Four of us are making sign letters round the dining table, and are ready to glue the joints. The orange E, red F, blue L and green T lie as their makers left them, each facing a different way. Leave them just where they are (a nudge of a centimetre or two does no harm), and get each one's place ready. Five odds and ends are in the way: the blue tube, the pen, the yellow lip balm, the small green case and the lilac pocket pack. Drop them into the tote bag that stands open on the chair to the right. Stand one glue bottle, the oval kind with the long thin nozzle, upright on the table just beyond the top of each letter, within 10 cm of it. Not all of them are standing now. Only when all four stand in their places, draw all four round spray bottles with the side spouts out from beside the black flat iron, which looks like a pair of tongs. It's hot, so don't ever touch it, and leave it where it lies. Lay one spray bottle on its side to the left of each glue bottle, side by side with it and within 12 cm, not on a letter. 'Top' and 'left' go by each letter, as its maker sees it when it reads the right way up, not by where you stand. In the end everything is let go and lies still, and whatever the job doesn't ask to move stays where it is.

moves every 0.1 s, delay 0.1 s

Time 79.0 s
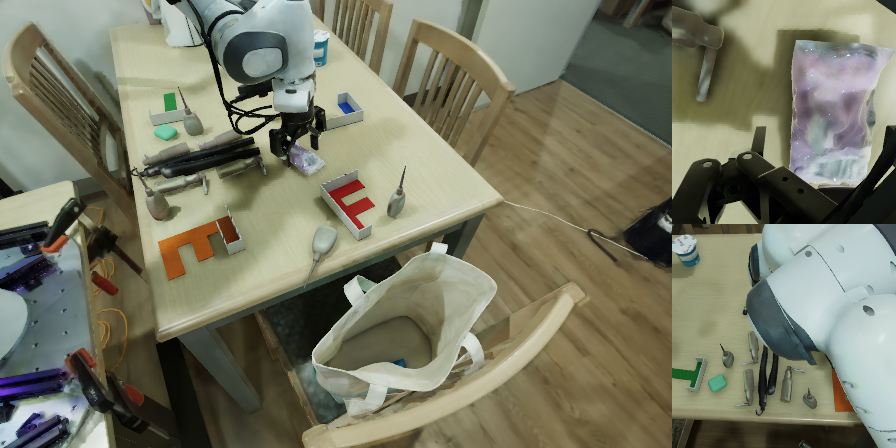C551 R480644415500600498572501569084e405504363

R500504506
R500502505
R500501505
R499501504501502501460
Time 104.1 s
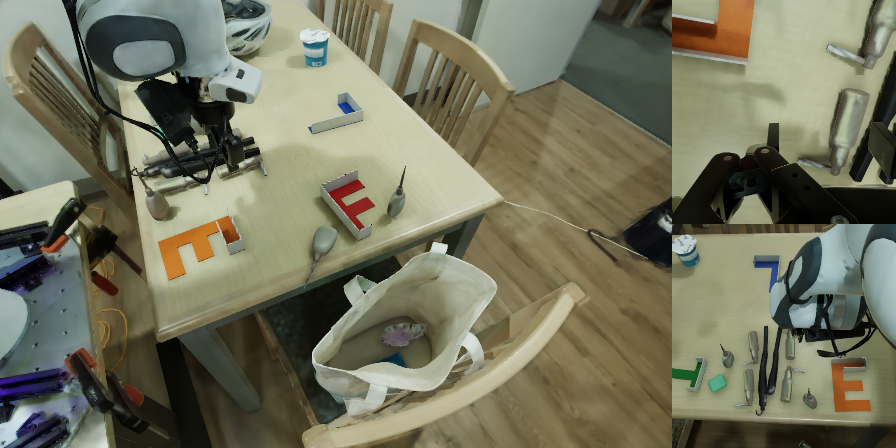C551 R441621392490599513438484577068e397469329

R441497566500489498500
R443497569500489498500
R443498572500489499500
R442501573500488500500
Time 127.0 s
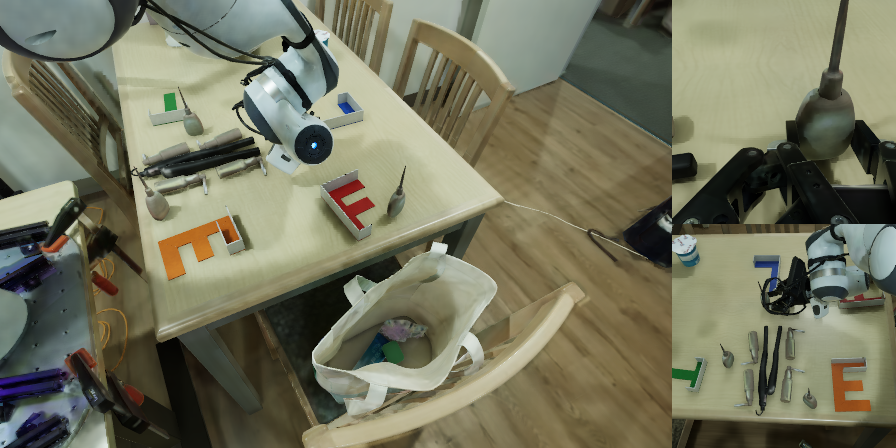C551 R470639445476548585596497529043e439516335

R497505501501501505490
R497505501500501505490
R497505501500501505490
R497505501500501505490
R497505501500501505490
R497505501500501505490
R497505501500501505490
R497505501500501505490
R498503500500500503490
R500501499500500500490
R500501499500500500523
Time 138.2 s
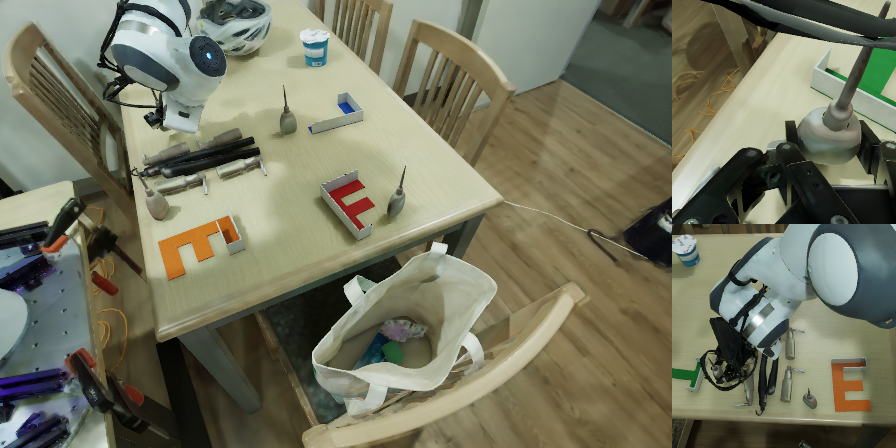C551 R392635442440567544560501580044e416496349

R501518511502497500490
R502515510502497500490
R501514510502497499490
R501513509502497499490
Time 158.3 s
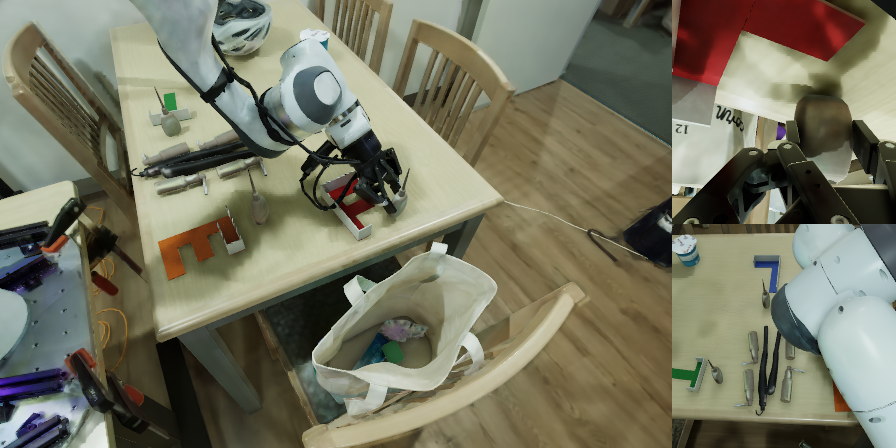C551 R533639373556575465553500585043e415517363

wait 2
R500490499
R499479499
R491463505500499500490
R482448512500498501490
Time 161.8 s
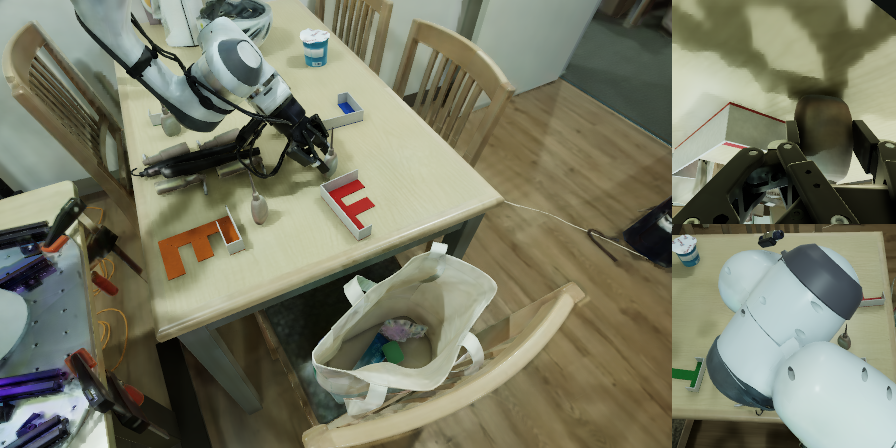C551 R498639404562575478534500594046e389511373

R497498500500500500517
R494492502500500500507
R490487503
R478473506
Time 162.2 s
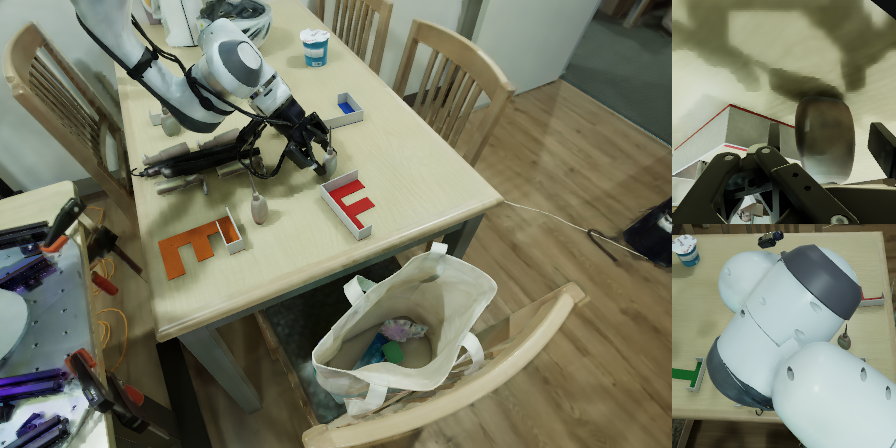C551 R498639405562575478533500594066e388511373

R467460509
R449452504505505503500
R434448493509511507500
R422458478515519512500
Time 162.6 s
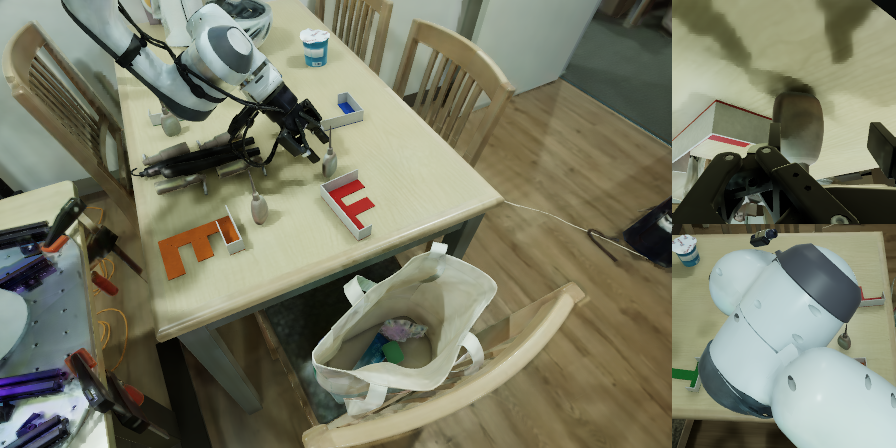C551 R491631412562576482533495594065e384504370

R416468467519524517500
R412477459521528521485
R410483459522529523485
R408485462522530524472
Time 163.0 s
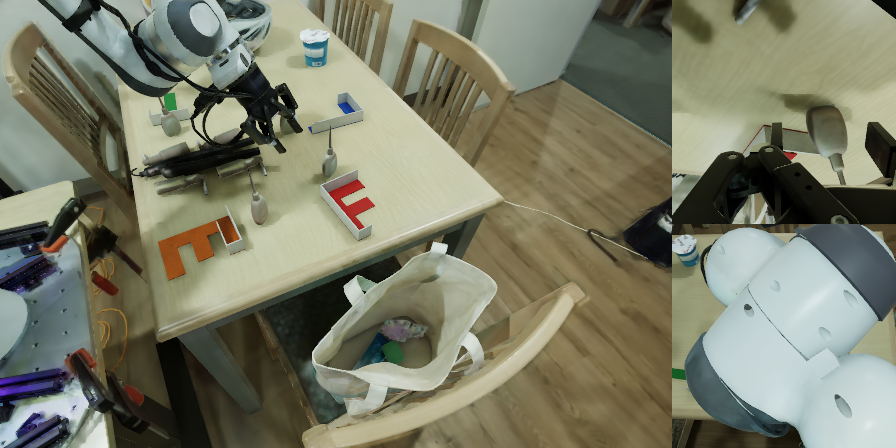C551 R475626407550586485553484583058e380491363

R408485464522530525482
R410484466521531525476
R411483466520532525484
R416482468517530524492
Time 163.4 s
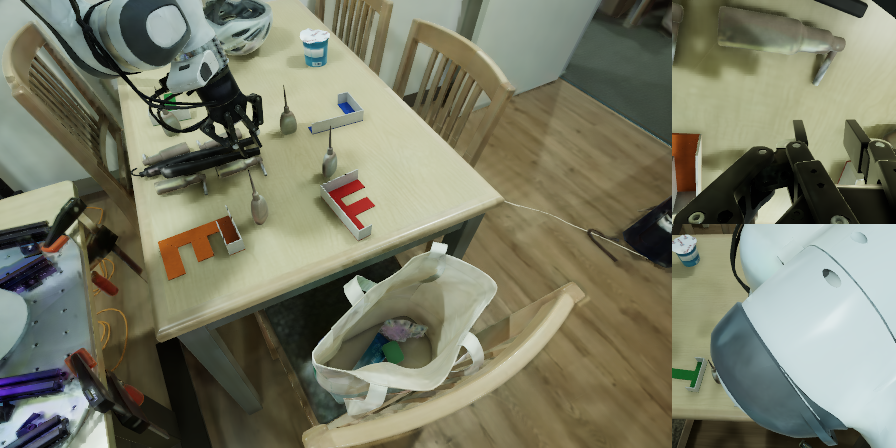C551 R451625399523597494582484555026e383477348

R419483469514528524500
R433488474510522519500
R446494477507516515500
R462501482504508510500
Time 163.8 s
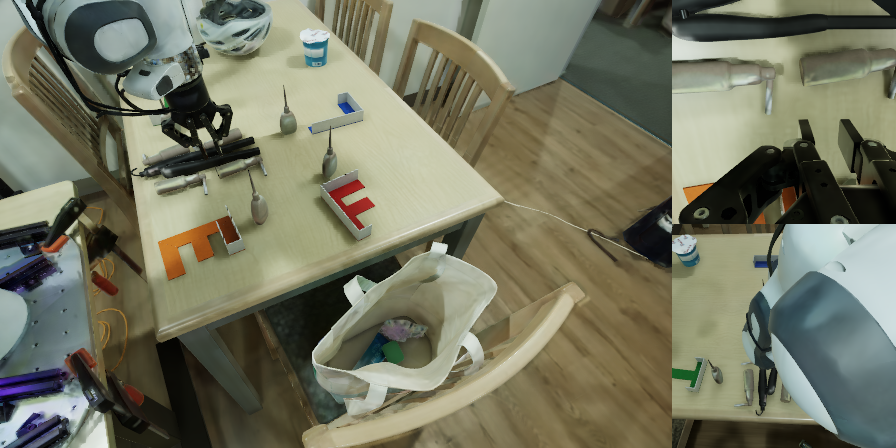C551 R433623395504600503596495529025e384470338

R474506486502503506500
R482505488501500504500
R486502490
R488501491
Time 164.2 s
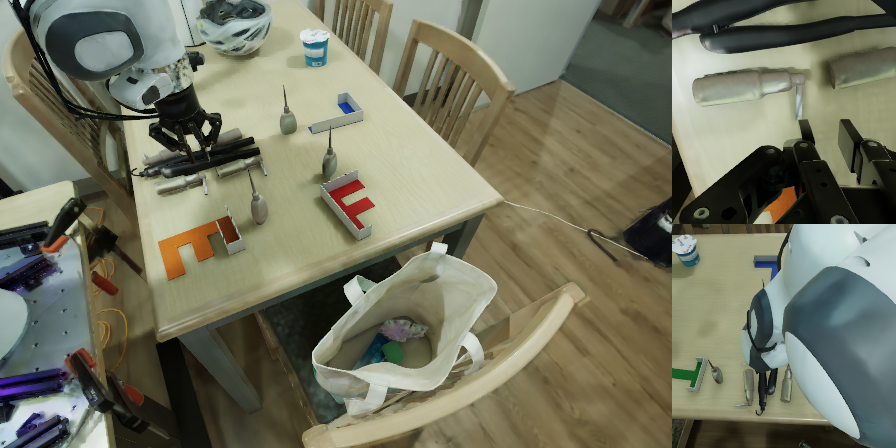C551 R429625393500600505597499525025e385469337

R489500491
R489499492
R489499492
R490499493
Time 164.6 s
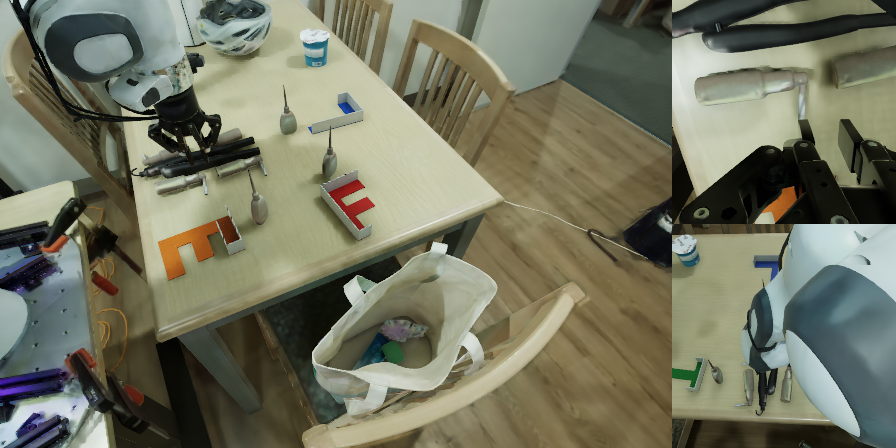C551 R429625393499600505597499525025e385470337

R493497494
R496496497
R498495499
R499495500
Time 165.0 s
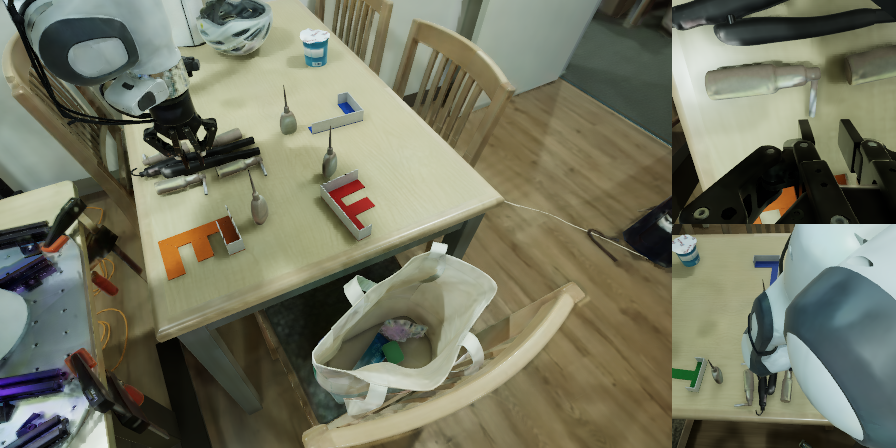C551 R427626391499600504596500527025e385469336

R499496500
hold
hold
hold
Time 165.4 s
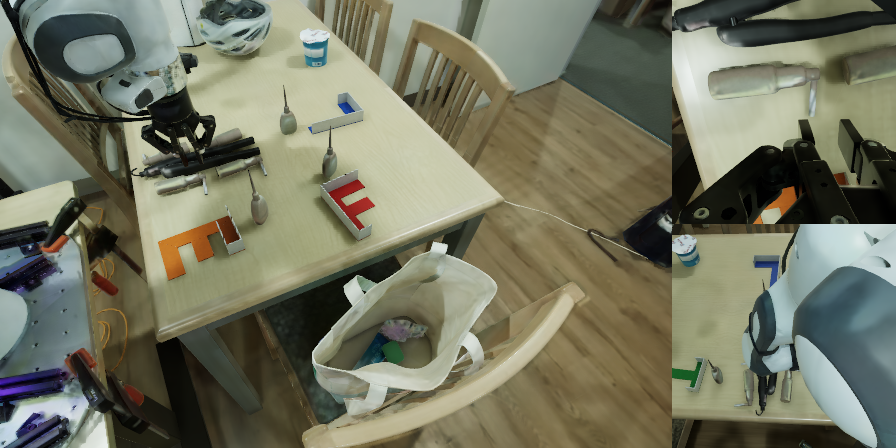C551 R427624391499600505596500527025e384469335

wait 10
R501509500
R501516501
R501530502500502500500
R503542505
R506546507
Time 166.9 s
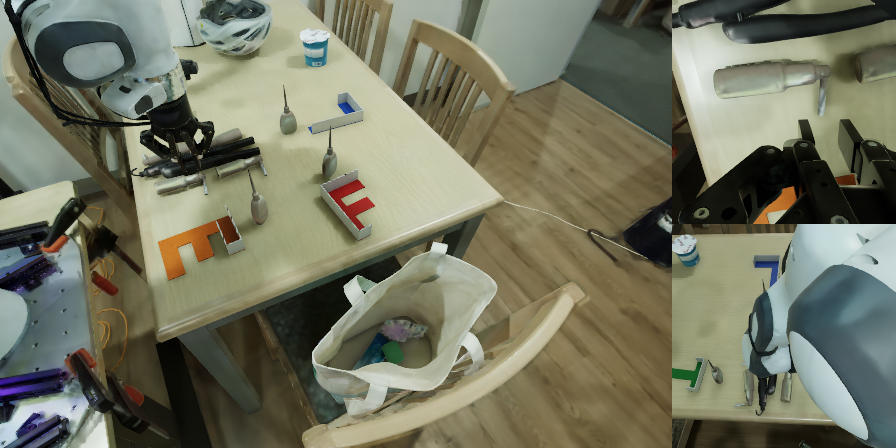C551 R425628390497600504597502525025e386470337

R508547508501501497500
R509540509
R508533509
R508525509
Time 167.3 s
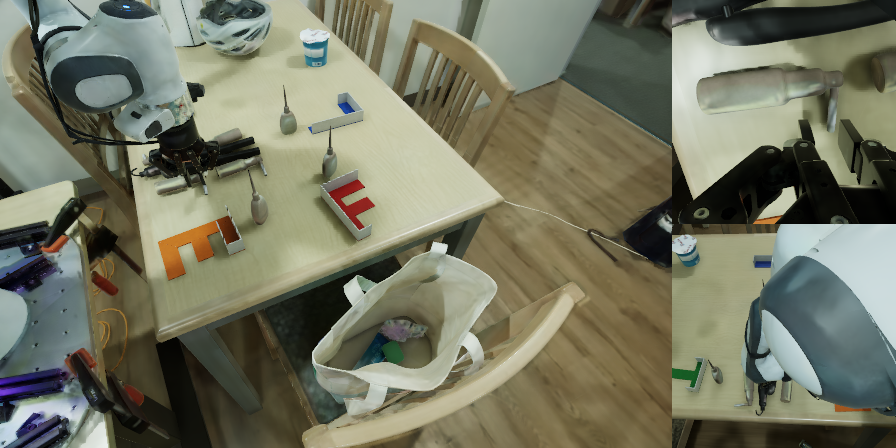C551 R425639390497600504597502524025e391477346

R507519509
R507512508
R507507508
R507504507
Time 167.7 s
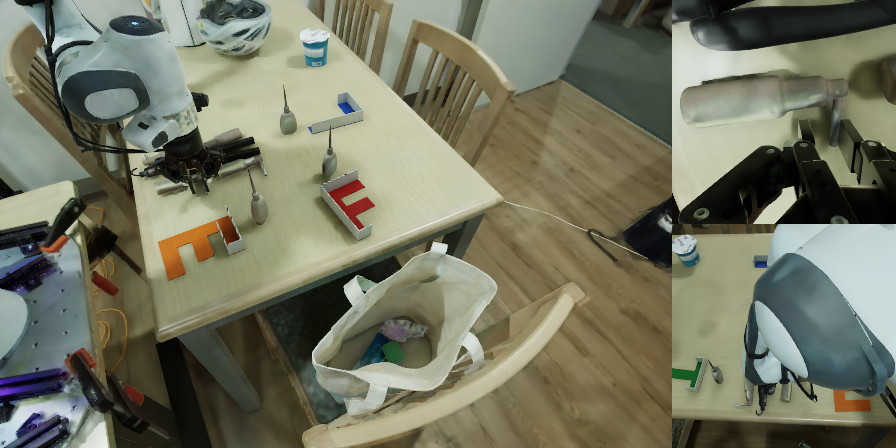C551 R425644390497600504597502524025e393480349

R506502507
R506502506501500498494
R505503506501500498494
R504503504501500498489
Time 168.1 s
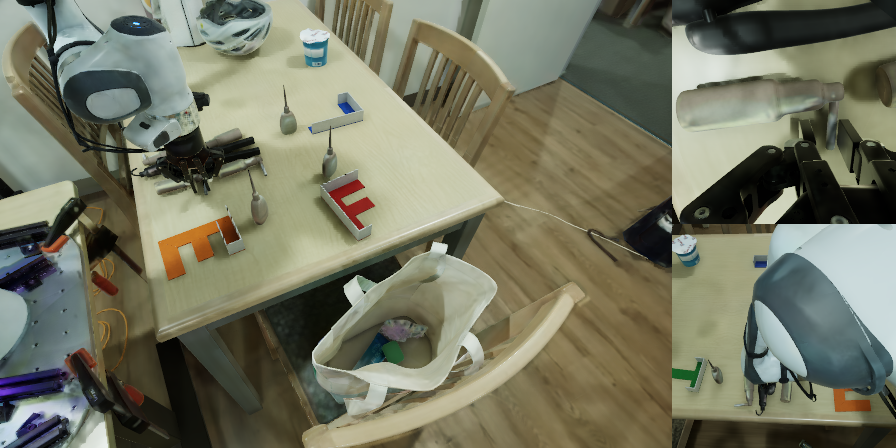C551 R426644391497600504597502524021e394481350

R503503502501500499494
R501502501500500499490
R500501501500500500495
R500500501500500500487
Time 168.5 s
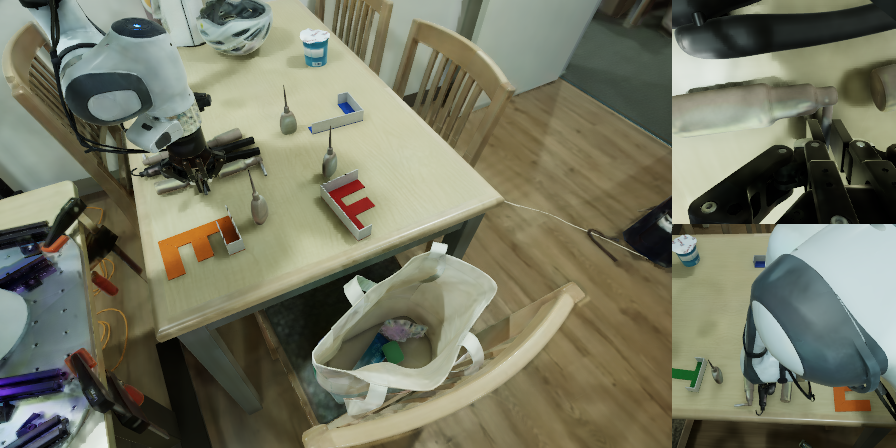C551 R427645392499600505597500524010e394482350

R500499500500500500492
R500499500500500500493
R500499500500500500493
R500499499
R500499497
R500499497
R500499497
R500499497
R500499497
R500499497
R500499497
R500499497
R500499498
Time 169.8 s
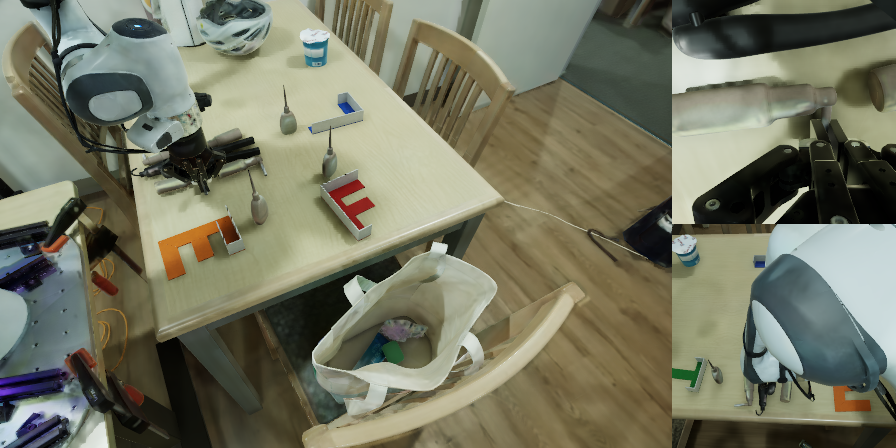C551 R427645392499600505597500524007e394482351

R499499498
hold
hold
hold
hold
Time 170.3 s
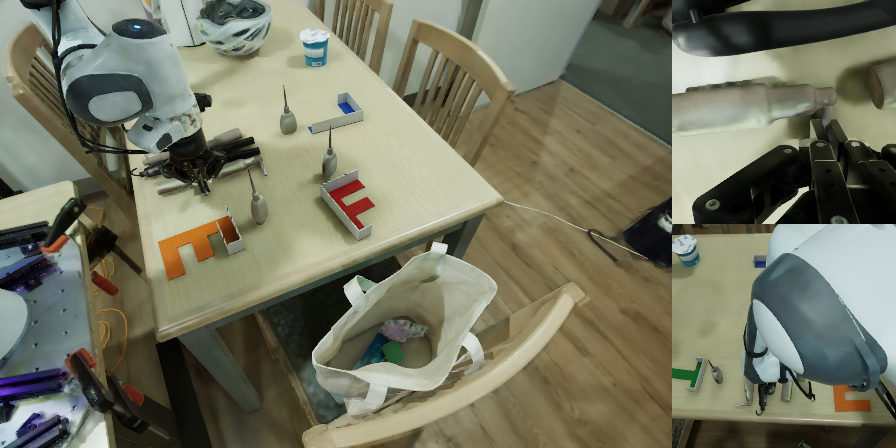C551 R427645391499600505597500524007e394482350

hold
hold
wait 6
R501496498
R502494495
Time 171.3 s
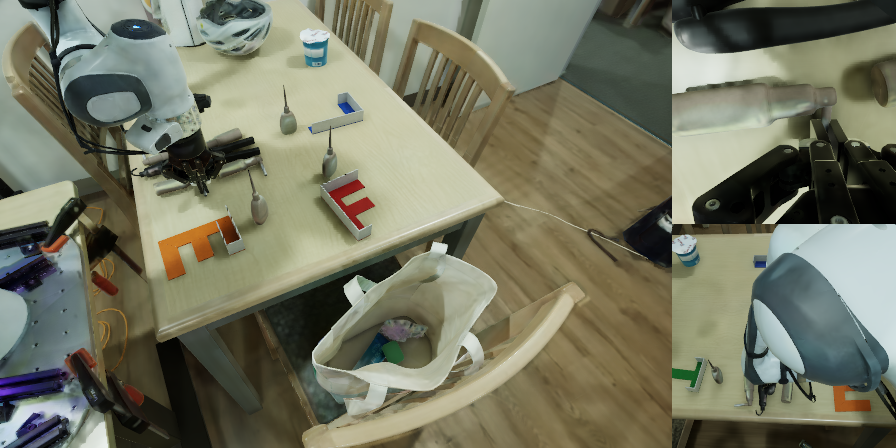C551 R427645391499600505597500524007e394481350

R503485491
R504477488
R510467487
R515459487500499501493
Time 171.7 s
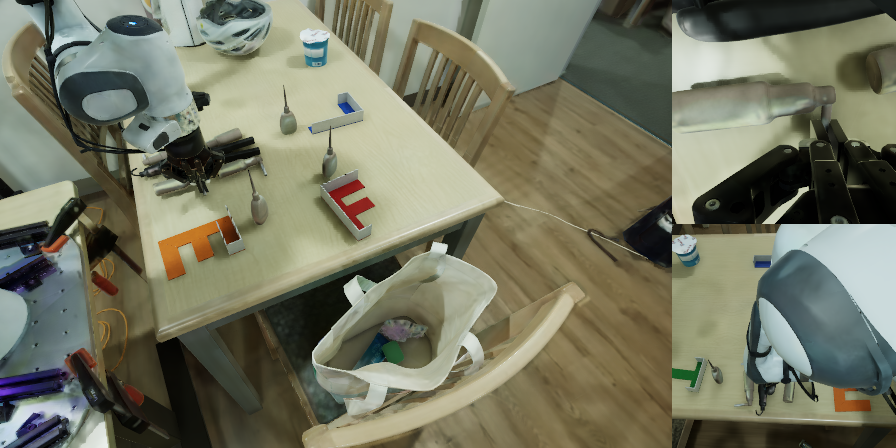C551 R428641389500600506597499523007e393478347

R532466491499496501493
R546476496499494501493
R564488499499493501493
R577498503498492501493
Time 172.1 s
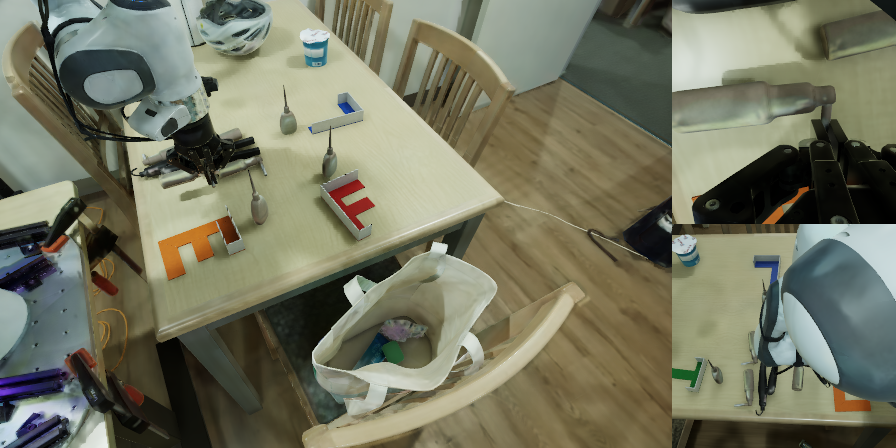C551 R437633386500600506596498526007e393474341

R580505505498492502493
R578512506497492501493
R557525506497494501493
R538535506497495501493
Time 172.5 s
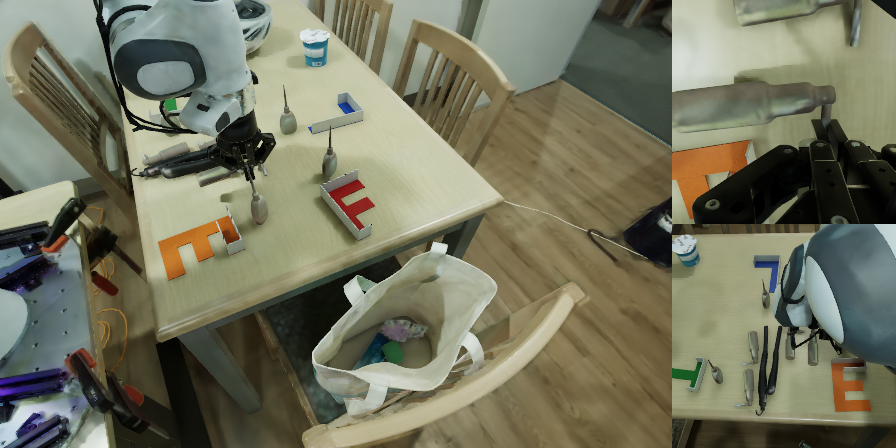C551 R458630385499600508595498532007e400476340

R520539506497496501493
R510538508497497501493
R507531509
R508525509
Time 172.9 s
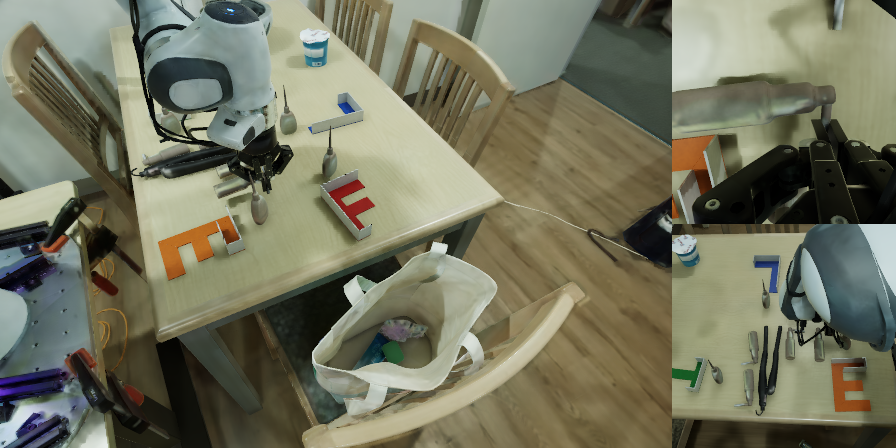C551 R463638385498600505593500536007e406482344

R509519508
R510516507
R510513506
R510513506
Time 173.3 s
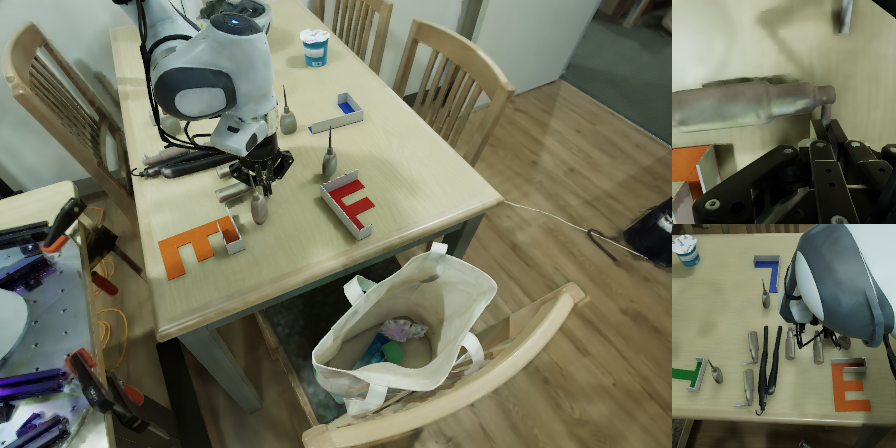C551 R463641385497600504593501536007e407485346

R509511506500500499517
R508511507500500499517
R508510507500500499516
R508510506500500499508
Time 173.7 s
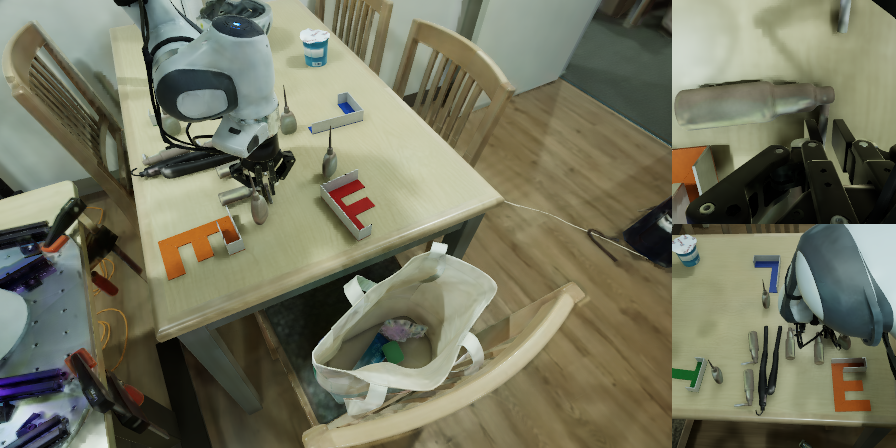C551 R463642386497600505593501536020e408485346

R508510505
R508510505
R507509504
R505507503
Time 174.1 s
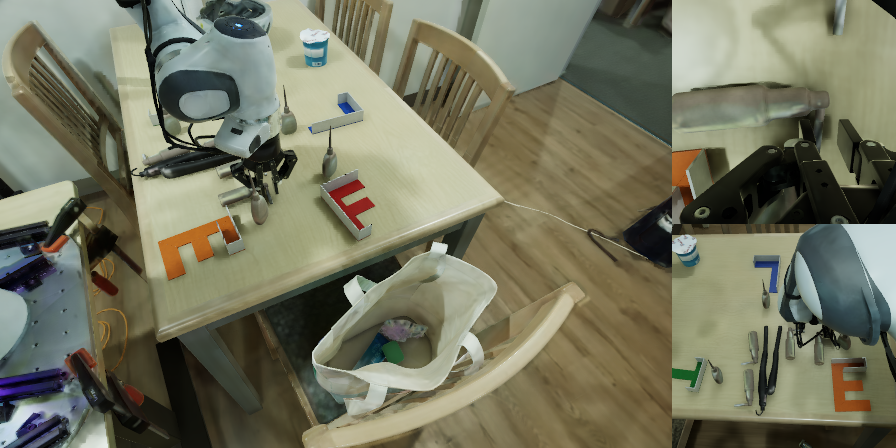C551 R464643386498600505593500536024e408486347

R503504502
R501501501
hold
R499497500
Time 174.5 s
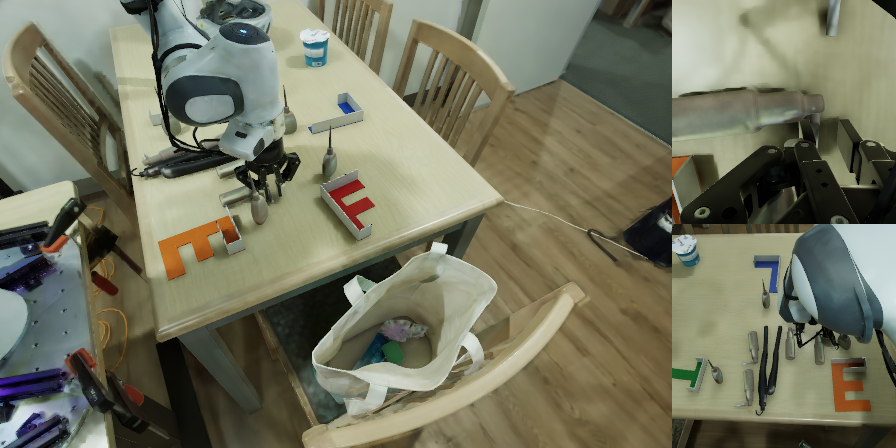C551 R466645387498600504593500536024e409488348

R499497500
R499498500
R499498500
R499498500
R499498499
R499498499
R499498499
R499498499
R499498499
R499498499
R499498499
R498498499
R498499499
R498499498
R498500498
R498500498
R498500499
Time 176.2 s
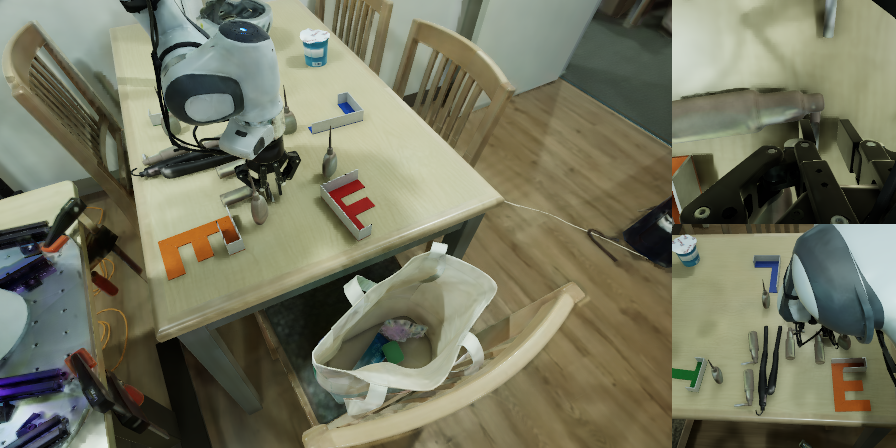C551 R466644387498600505593500536024e409488348

hold
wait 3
R500489500
R500478499
R497462506502501501500
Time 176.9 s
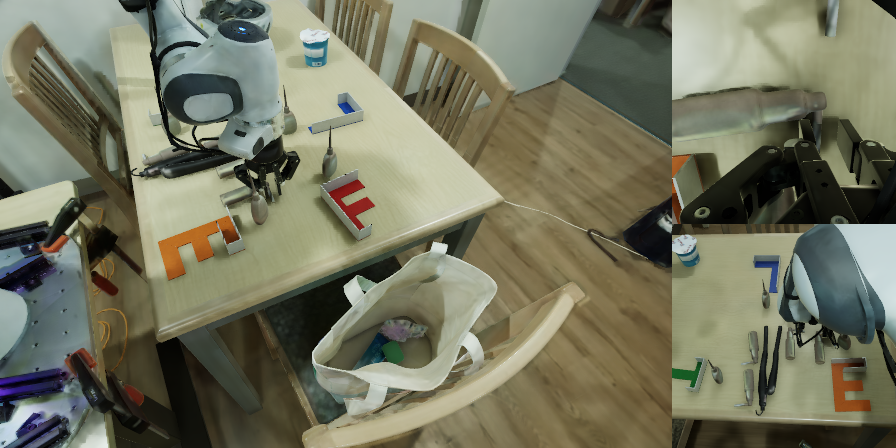C551 R466643387499600505593500536024e408487347

R493449511503501502500
R485444526507501505500
R479445538510502506500
R478461538509502506500
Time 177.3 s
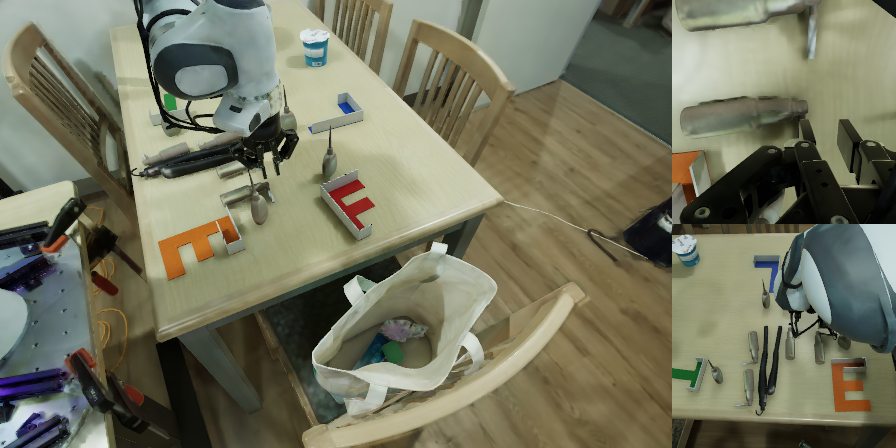C551 R465631393498599511593498536024e404481343

R479478533508501506500
R485498519504501505500
R492511508501500504500
R498513502
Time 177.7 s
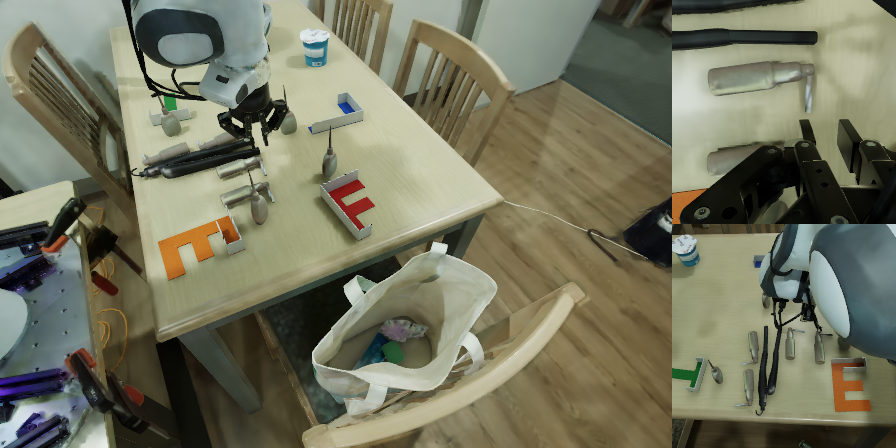C551 R459622403494598520594498535024e401476339

R501512500
R503510500
R503509501
R503508502
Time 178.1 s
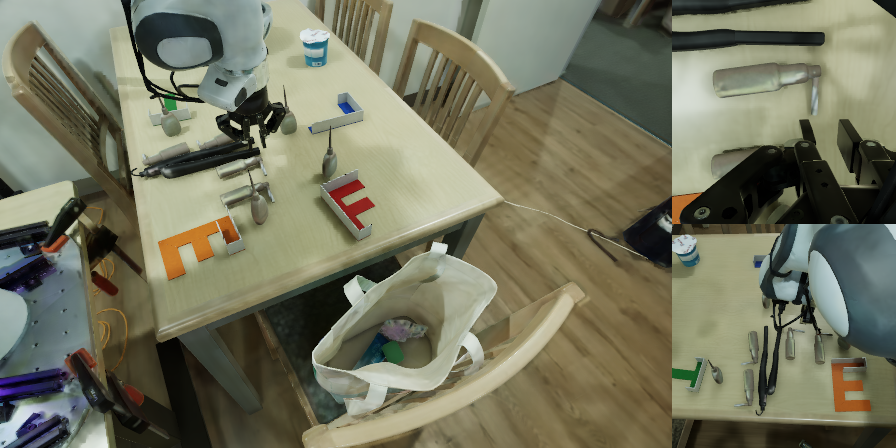C551 R458623403494598519594499535024e401477339

R503508502
R503507503
R504505504
R503503504
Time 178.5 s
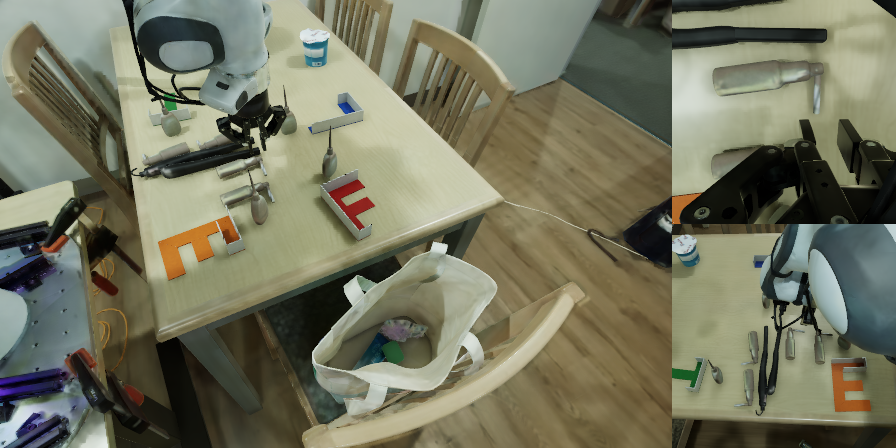C551 R458625402493598519594500535024e402477340

R502501504
R501500502
hold
hold
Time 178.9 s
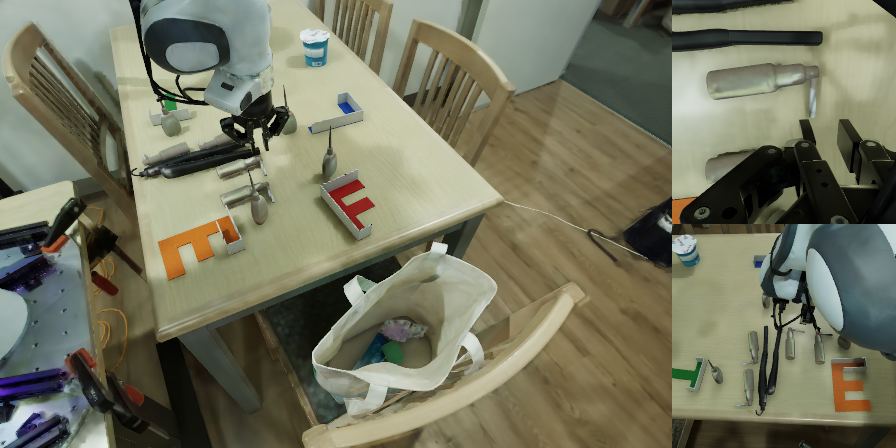C551 R459626404492598519594501535024e403478341

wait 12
R498506500
R498512502
R497526504
R498539507500499499500
R501544509
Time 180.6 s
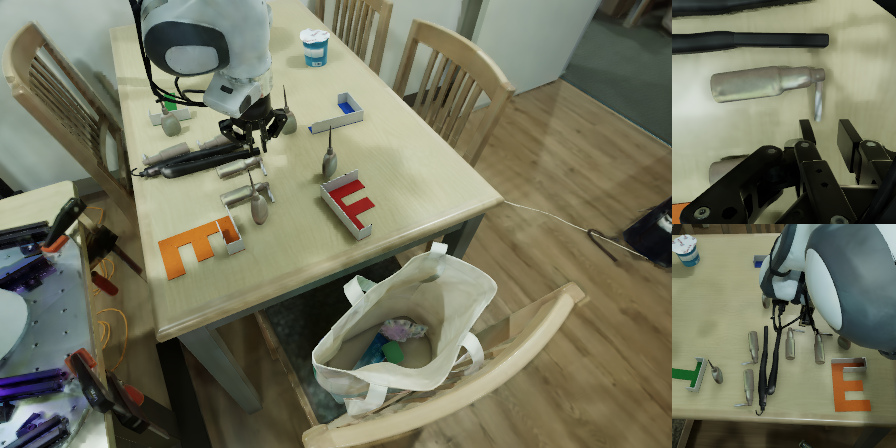C551 R457628404491598519594502535024e404480342

R505545511
R507538512500500497500
R509531512501500497500
R510524512501500497500
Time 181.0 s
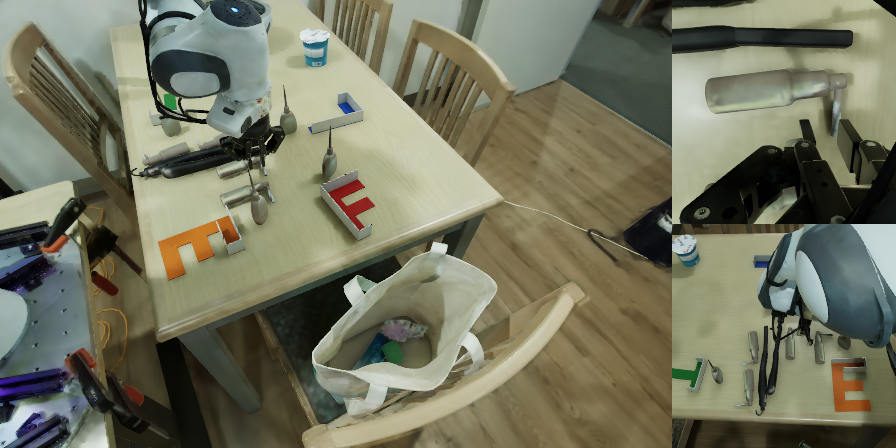C551 R455639404490598518593503536024e407485346

R510519511501501497500
R509513509501501497500
R509509508501501497500
R508506507501500497500
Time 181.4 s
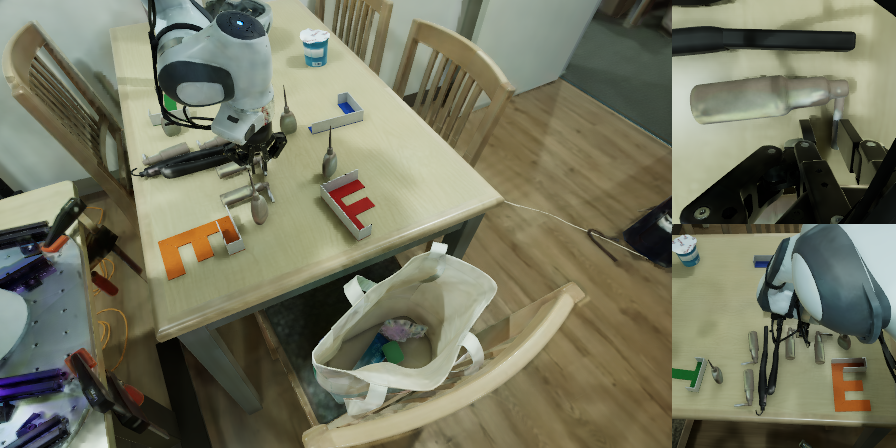C551 R456643406490598518593503536024e409489348

R508505506501500497500
R507505506501501497495
R507505505501501497495
R506505504501501497490
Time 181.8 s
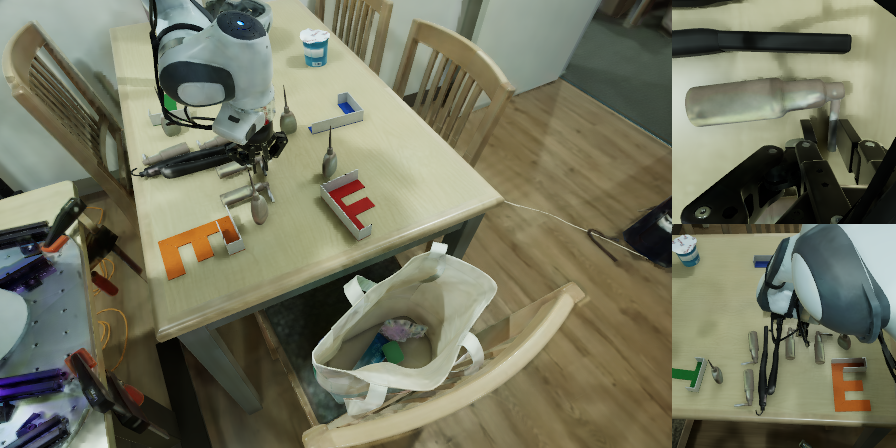C551 R456643406490598519593502536020e410489349

R504505503500500498494
R502503502500500499491
R501501501500500500495
R501499500500500500488
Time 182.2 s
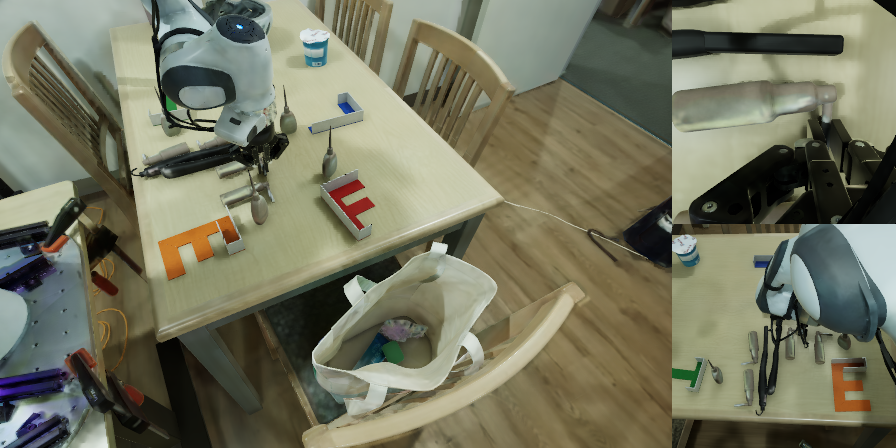C551 R458644407492598519593500536009e410491349

R500498499500500500492
R500499499500500500493
R499498500500500500493
R500498498
R501498497
R501498497
R500498497
R500498497
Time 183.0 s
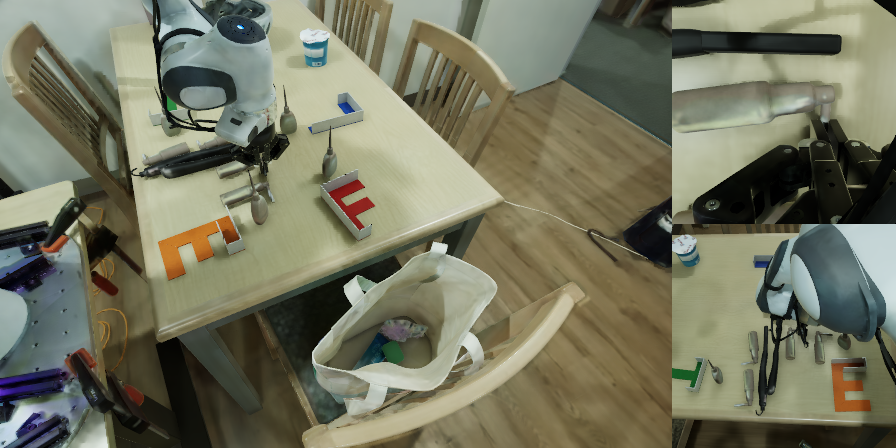C551 R458645407492598519593500536007e411491349

R500498498
R499499498
R499499498
R499499498
R499498498
R499499498
R498499499
R498499499
R498499499
R498499499
R498499499
R498498499
R498498499
R499498499
hold
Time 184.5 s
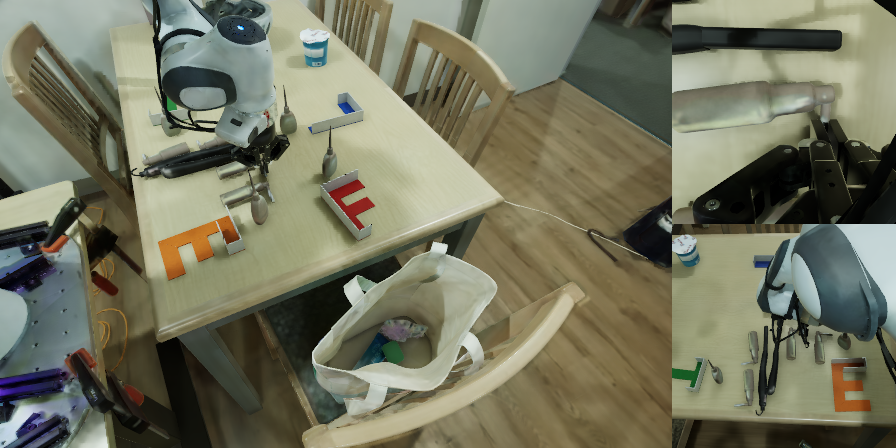C551 R458644407492598519593500536007e411491349

hold
hold
hold
hold
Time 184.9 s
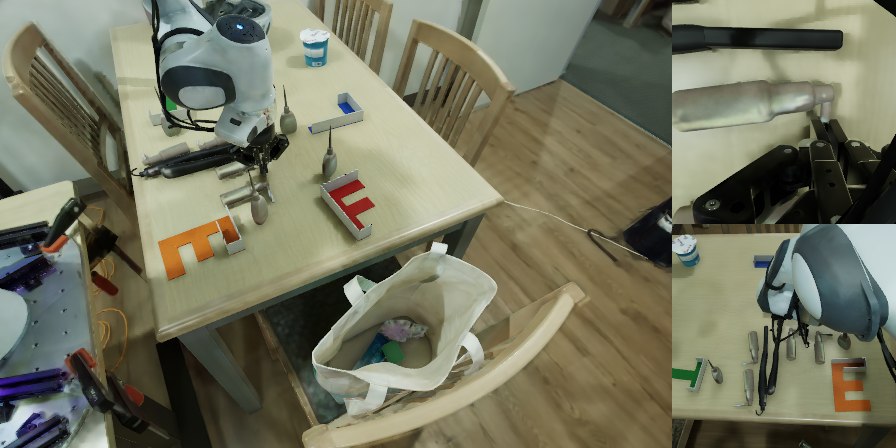C551 R458644406492598519593500536007e410490349

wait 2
R501496498
R502492496
R503481493
R504470491
R508459491498489499493
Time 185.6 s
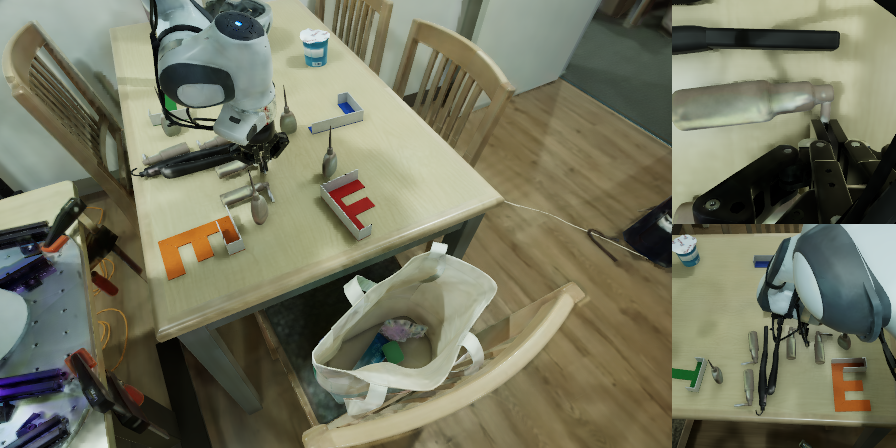C551 R459642406493598520593499536007e410488348

R509452491497478499493
R512457494495464498493
R514466496495455498493
R518480498494449498493
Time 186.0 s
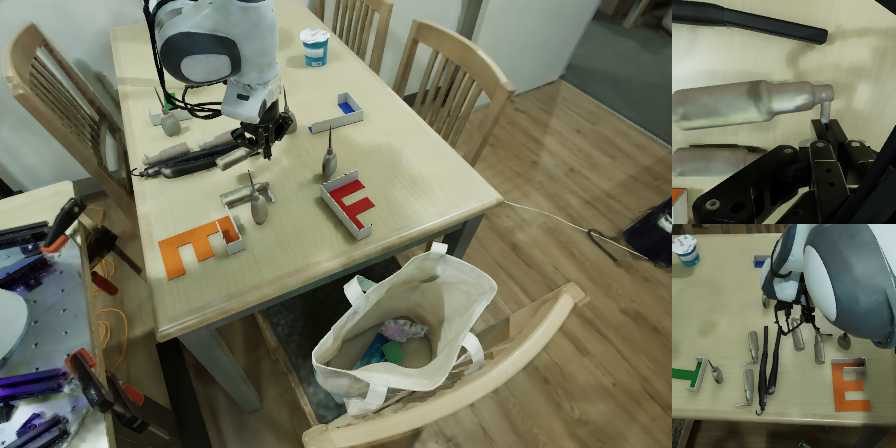C551 R462630405492598517583497556007e407482343

R522490500494446499493
R526500501495445500493
R530505502495445501493
R531513503496445503493
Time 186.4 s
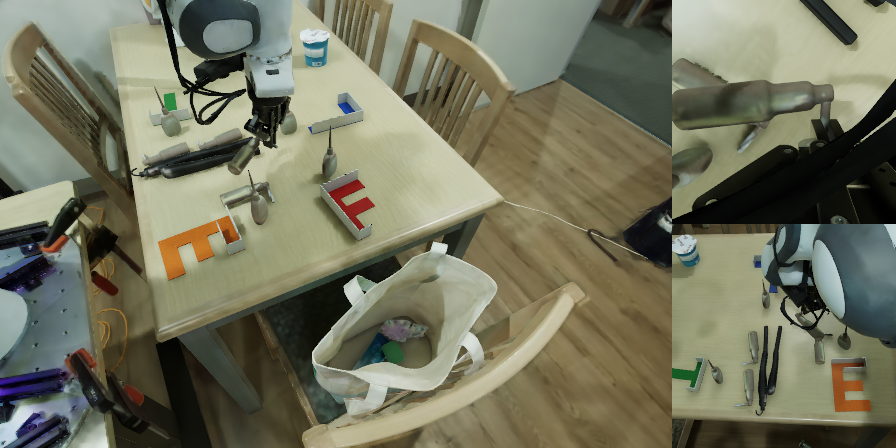C551 R466623405488599508541498591007e407481341

R532519505496444504493
R530527506497448505493
R530533507497451506493
R525539506497463505493
